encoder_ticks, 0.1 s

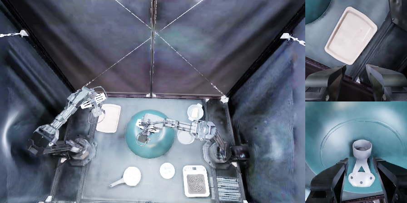R joints -15 30 -25 0 87 -85, 121 8 123, -1 -5 -100, 32 95 -5, 40. L joints 63 -17 22 0 84 123, 244 350 207, 2 0 -100, -48 88 -1, 36. Camera -213 4 1236, 44 -1 -90, 2 -100 2
1881,2391,1759,2053,3035,1078,40,2762,1849,2299,2053,3000,3450,36

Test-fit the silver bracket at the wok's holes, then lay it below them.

1874,2379,1773,2053,3011,1078,41,2762,1849,2299,2053,3000,3450,36
